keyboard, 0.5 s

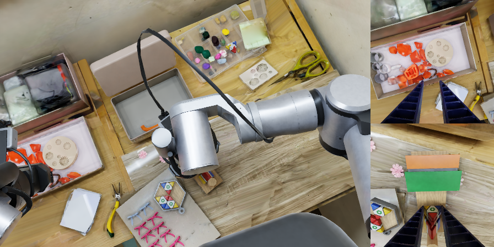R 28 932 115, 0 100 0, 79 0 62, 32. L -329 845 84, -6 94 34, 99 0 15, 30. Camera 957, 0 97 22, 100 0 0

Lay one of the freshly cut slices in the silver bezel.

R> d16 r43 w4 i4 q7 j5 x5 L> x1
